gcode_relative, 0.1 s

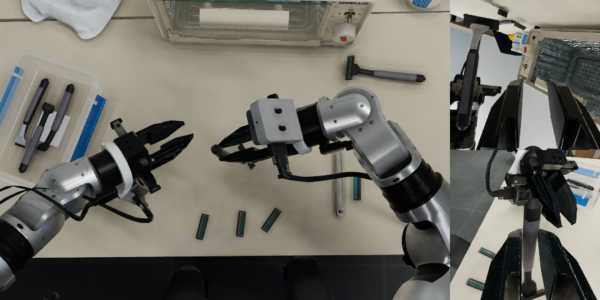R 266 17 151, -19 91 -36, 98 19 -4, 12. L 299 79 114, 48 -81 -34, 78 57 -26, 20. Camera 150 -6 842, 17 4 -99, -2 -100 -4

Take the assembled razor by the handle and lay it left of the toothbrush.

T1 G91 G1 X-4.1 Y-2.5 Z-3.9 A-1.4 B-2.9 C2.1 S0.0
T2 G91 G1 X4.6 Y6.7 Z-2.8 A1.9 B0.7 C0.3 S18.6
